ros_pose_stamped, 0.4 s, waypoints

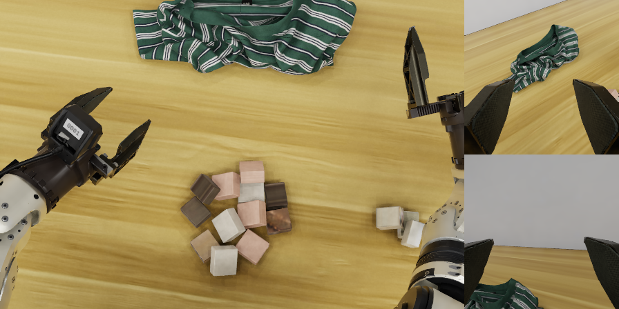R 435 -188 246, 86 35 37, 40 -92 -4, 80. L 330 138 169, 84 -45 -30, -50 -85 -14, 53. Camera 93 -19 774, 32 5 -95, 16 -99 0
right_pose: {position: {x: 0.4354, y: -0.1876, z: 0.2463}, orientation: {x: -0.553, y: -0.096, z: -0.808, w: 0.180}}
right_gripper: {position: 0.0802}
left_pose: {position: {x: 0.3295, y: 0.1376, z: 0.1686}, orientation: {x: 0.766, y: -0.252, z: 0.583, w: 0.099}}
left_gripper: {position: 0.0526}

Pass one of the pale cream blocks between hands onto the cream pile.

left_pose: {position: {x: 0.2759, y: 0.0806, z: 0.1321}, orientation: {x: 0.847, y: -0.354, z: 0.379, w: 0.118}}
left_gripper: {position: 0.0464}
